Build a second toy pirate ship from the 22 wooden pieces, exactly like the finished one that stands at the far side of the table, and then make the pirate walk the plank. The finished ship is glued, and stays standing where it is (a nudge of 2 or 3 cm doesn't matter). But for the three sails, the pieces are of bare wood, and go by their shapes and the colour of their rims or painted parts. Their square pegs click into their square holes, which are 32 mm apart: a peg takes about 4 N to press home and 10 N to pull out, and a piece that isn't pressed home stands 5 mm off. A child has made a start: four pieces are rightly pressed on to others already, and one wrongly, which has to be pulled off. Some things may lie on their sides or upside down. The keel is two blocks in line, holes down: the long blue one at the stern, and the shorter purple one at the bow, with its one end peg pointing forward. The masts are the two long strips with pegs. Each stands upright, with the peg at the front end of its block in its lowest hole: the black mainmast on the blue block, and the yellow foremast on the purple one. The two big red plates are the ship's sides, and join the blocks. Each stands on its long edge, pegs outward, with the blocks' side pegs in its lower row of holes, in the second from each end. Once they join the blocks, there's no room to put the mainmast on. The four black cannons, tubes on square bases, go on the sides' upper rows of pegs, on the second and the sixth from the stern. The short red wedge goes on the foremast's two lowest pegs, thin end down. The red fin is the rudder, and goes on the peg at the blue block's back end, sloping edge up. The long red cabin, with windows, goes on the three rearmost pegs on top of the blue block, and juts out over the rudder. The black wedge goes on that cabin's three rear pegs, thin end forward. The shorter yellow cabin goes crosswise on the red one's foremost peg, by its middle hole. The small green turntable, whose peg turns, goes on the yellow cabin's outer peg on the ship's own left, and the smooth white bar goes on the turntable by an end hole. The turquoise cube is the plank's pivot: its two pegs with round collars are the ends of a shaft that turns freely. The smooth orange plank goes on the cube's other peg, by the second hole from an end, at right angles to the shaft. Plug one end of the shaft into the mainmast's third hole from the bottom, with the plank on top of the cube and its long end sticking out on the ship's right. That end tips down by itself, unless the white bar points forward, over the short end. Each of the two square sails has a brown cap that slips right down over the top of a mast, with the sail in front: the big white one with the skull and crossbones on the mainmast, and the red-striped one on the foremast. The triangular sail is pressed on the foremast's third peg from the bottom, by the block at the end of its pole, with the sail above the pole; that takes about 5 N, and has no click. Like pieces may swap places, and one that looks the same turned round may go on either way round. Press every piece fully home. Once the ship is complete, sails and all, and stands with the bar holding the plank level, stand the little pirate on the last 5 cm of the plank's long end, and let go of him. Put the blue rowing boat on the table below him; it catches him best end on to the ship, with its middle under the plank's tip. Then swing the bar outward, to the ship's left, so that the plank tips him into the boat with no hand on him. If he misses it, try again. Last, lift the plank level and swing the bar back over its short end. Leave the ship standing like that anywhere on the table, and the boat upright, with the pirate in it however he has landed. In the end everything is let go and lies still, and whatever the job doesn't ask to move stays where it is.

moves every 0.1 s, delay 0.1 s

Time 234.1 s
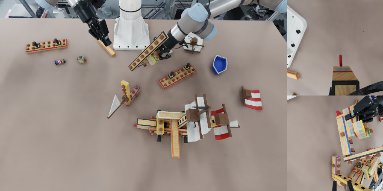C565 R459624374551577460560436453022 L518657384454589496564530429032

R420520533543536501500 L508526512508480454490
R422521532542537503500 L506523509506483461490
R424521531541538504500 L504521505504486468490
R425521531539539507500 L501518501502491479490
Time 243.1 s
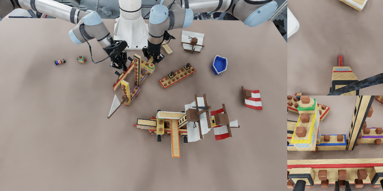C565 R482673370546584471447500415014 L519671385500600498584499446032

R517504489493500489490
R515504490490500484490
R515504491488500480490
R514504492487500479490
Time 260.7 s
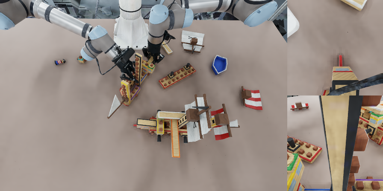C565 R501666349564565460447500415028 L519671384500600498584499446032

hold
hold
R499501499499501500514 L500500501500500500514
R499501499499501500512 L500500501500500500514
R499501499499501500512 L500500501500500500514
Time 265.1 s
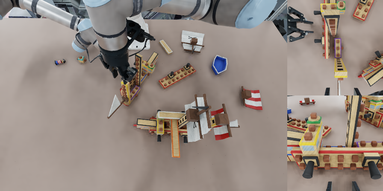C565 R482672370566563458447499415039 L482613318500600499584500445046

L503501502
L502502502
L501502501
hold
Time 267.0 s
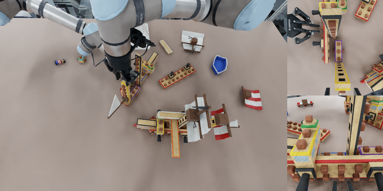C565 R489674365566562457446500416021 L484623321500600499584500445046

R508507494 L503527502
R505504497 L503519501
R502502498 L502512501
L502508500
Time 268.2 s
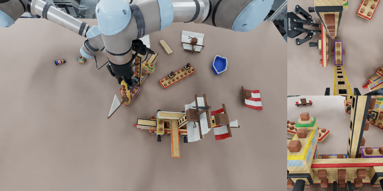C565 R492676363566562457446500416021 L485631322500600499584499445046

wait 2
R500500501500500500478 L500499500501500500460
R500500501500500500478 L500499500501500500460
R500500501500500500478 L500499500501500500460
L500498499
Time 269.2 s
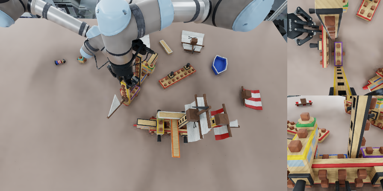C565 R492676363566562457446500416014 L484631322500600500584500446032

L495501505
L498501503
L499502503
L500502502
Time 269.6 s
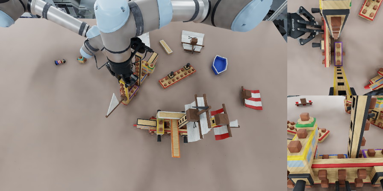C565 R492676363566562458446501416014 L483631323500600499584500446032

L500502502
hold
hold
hold
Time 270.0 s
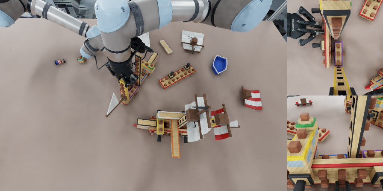C565 R492676363566562458446501416014 L483631324499600499584500446032

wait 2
L499500500501499499490
L498500501
L498500502
L497499502
L497499502
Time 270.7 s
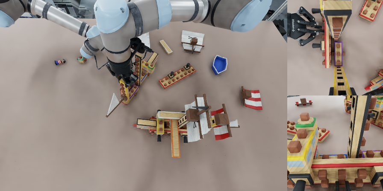C565 R492676363566562458446501416014 L483631324500600500584500446032

L497499502
L497499501
L497499501
L497500501
L498500501
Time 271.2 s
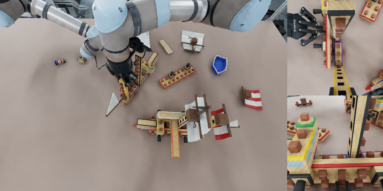C565 R492676363566562458446501416014 L483631324500600500584500446032

L498500501
L498500501
L497500502
L497500502
L497500502
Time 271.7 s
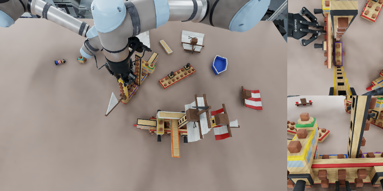C565 R492676363566562458446501416013 L482631325500600500584500446032

L497500501
L497500501
L497500501
L498500501
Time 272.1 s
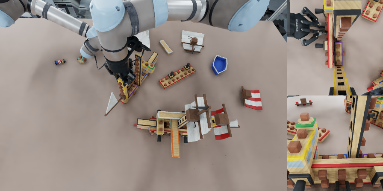C565 R492676363566562458446501416013 L481631325500600500584500446032

L499500501
hold
hold
hold
L500500500501500500516
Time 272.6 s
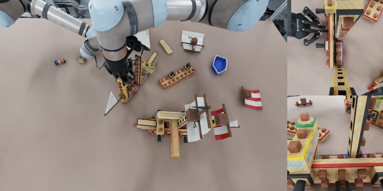C565 R492676363566562458446501416013 L481631325500600500584500446032

L500500500501500500516
L500500500501500500516
L501500500500500500516
L501500499500500499516
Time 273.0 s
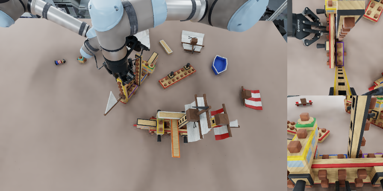C565 R492676363566562458446501416013 L480631326500600501584500446047

L502499498
L502499498
hold
hold
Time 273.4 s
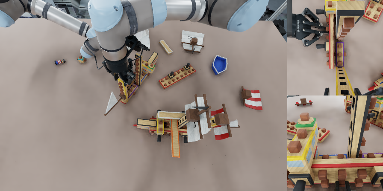C565 R492676363566562458446501416013 L481631326501600501584500446048

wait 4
L499486501
L499471501
L500457501499506500500
L500447501499512500500
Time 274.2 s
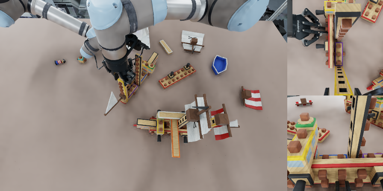C565 R492676363566562458446501416013 L481627325501600501584499446048

L505444503497525498500
L509444506496536497500
L517449511495545495500
L523454514495550494500
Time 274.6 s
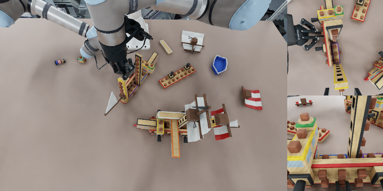C565 R492676363566562458446501416013 L482616326502600498573497432048

L530464518495553493500
L535472521496554492500
L539483523497555491500
L540491526497555490500
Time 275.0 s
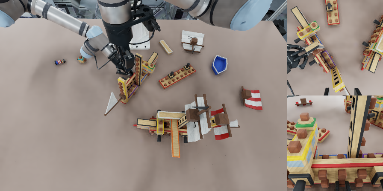C565 R492676363566562458446501416013 L489605330506599491532490406048

L540498526498555489500
L540502526498555488500
L539507525498555487500
L538509524499555487500
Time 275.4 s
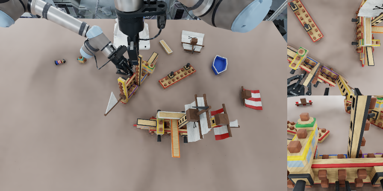C565 R492676363566562458446501416013 L498604335509599486492487401048

L537512524499555486500
L536514523500555485500
L535516523501555484500
L535517522501554483500
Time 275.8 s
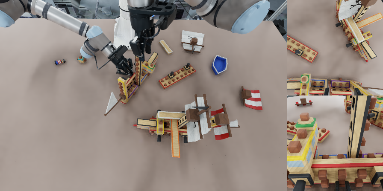C565 R492676363566562458446501416013 L507606340513597480447490416048

L534519522502554482500
L533520521502553481500
L532520521502553480500
L531521520503553480500
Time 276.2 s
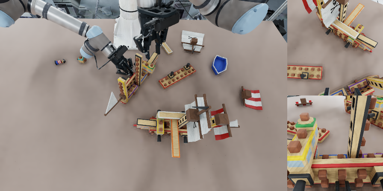C565 R492676363566562458446501416013 L516611346517595473412503453048

L531522520503552479500
L531522520504552478500
L530523519504552478500
L529523519505551477500
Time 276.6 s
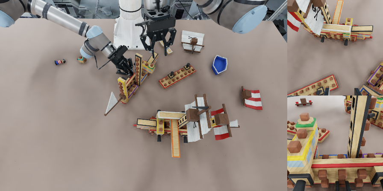C565 R492676363566562458446501416013 L522615350520593468402518489048

L529524519506551476500
L528525519506550475500
L528525518506550474500
L528526518507550474500
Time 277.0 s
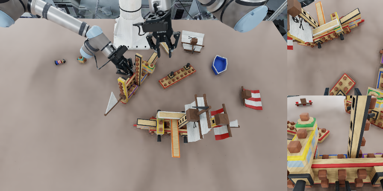C565 R492676363566562458446501416013 L529621354524590463412536531048

L528526518507549473500
L528527518508549472500
L527528518508548471500
L527528518509547471500
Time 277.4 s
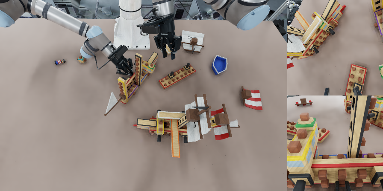C565 R492676363566562458446501416013 L537628358528586456447551568048

L527529519509547470500
L527530519510546469500
L528531519510546468500
L528532519510545468500
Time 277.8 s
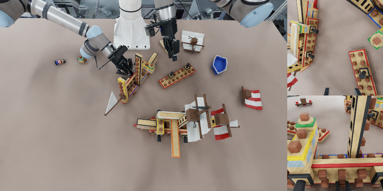C565 R492676363566562458446501416013 L544635362531582451491553584048

L528533518511545467500
L529535518511544466500
L529537519512543465500
L530538519512543465500
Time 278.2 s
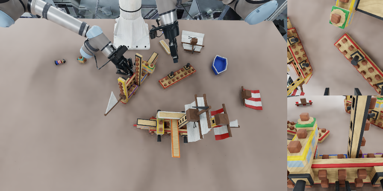C565 R492676363566562458446501416013 L550643366534577446537542583048

L530540520513542465500
L531542520513541464500
L528539518511536468500
L525536516510531471500
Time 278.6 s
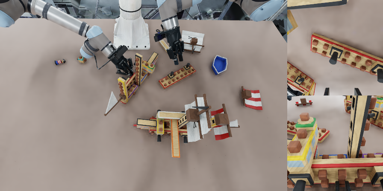C565 R492676363566562458446501416013 L558652371537572442572518567048

L518526512507521480500
L511517508505514487500
L506510505503507493500
L503505503501504496500
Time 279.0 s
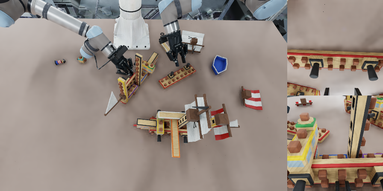C565 R492676363566562458446501416013 L562658373538570439584501554048

L502503503
L501502502
L501501502
hold
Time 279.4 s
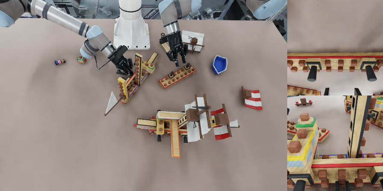C565 R492676363566562458446501416013 L562659374538569439585500552048

hold
hold
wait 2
L503513494500499501475
L507526489500499501475
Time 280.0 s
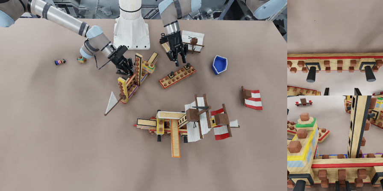C565 R492676363566562458446501416013 L562659374538569439585500552048

L510534484501499501475
L512538482
L512535481500500500484
L513531480
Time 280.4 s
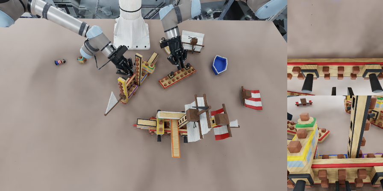C565 R492676363566562458446501416013 L564667370538570439585500553023

L511525482
L509519485
L507513489
L504508493
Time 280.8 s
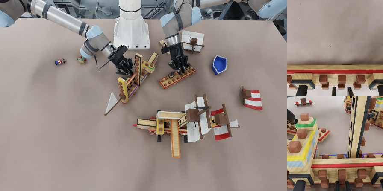C565 R492676363566562458446501416013 L567673366538569439585500553023

L503504496
L502502498
hold
hold
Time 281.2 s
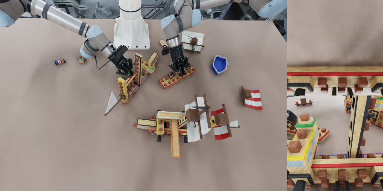C565 R492676363566562458446501416013 L567674366538569439585500553023

hold
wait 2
L499500500500500500478
L499500500500500500478
L499500500500500500478
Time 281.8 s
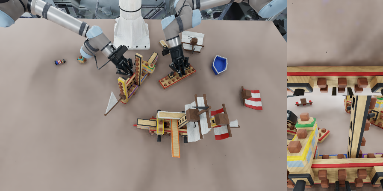C565 R492676363566562458446501416013 L567674365538569439585500553023

hold
L499500500500500500486
L500500500500500500487
L500500500500500500487
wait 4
L500486500
L500473500
L495464496505499507490
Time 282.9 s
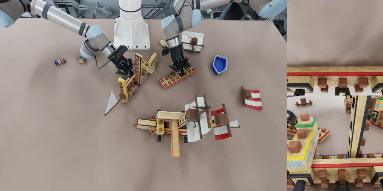C565 R492676363566562458446501416013 L567673366538569439585500553013

L490460493510497513490
L480468486517494523490
L471476481524492531490
L465485478529490536490
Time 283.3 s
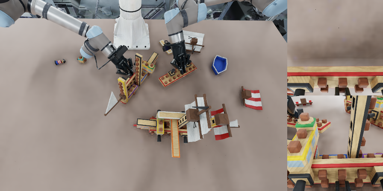C565 R492676363566562458446501416013 L565665363531579448582505556013

L461491476532489539490
L458494475534488540490
L458497475536487539490
L457499474537486538490
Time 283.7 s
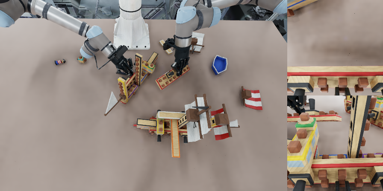C565 R492676363566562458446501416013 L557664359510595471574512566014

L457500474539485536490
L455502472541485534490
L453504471542485533490
L444510466533488525490
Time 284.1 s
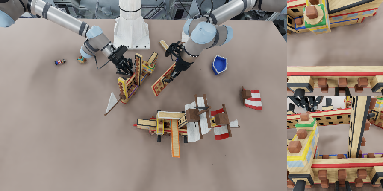C565 R492676363566562458446501416013 L546665353482598502561510579013

L436515462523492517490
L440519471514496510490
L446521481507498505490
L457520493503499502490
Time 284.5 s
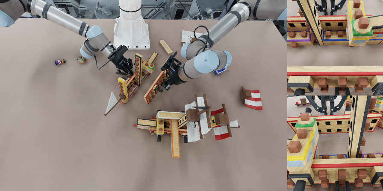C565 R492676363566562458446501416013 L532669345465591522554501584013

L465519503
L473515508
L478510509501500501490
L481508509504500506490
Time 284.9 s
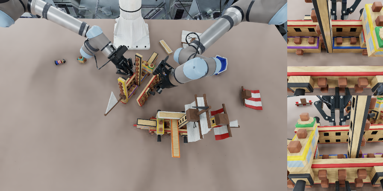C565 R492676363566562458446501416013 L524673344464590523553500585013

L484506509507500511490
L484506509510500516490
L485506510512500520490
L487505508512500520490
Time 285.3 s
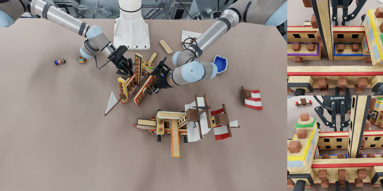C565 R492676363566562458446501416013 L519676346455585528553500585013

L488504508512501520490
L492503507509501515490
L495501505506501510490
L498500503504500506490
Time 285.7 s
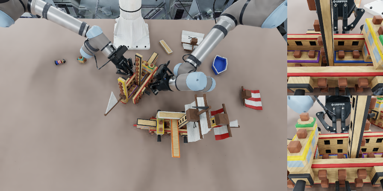C565 R492676363566562458446501416013 L516677348443574536553500585014

L499499501502500503490
hold
hold
hold
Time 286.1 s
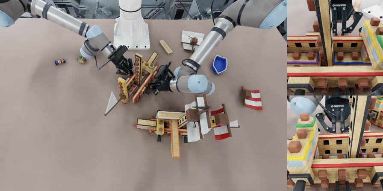C565 R492676363566562458446501416013 L516677349441572537553500585014

hold
hold
hold
hold
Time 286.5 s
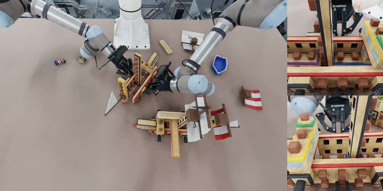C565 R492676363566562458446501416013 L516677348441572537553500585014

hold
hold
hold
hold
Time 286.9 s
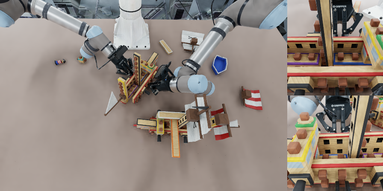C565 R492676363566562458446501416013 L516676348441572537553500585014

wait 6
L499501501500501499490
L498501501499502497490
L497501502499502497490
L495500503
L495500504
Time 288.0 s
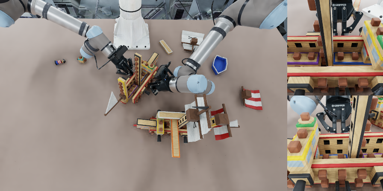C565 R492676363566562458446501416013 L516677348443573537554499584014

L495500504
L496500503
L496500503
L496500503
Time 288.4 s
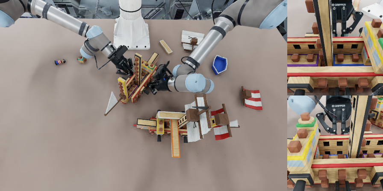C565 R492676363566562458446501416013 L515677349444574537554499584014

L496500503
L496500503
L497500502
L497500502
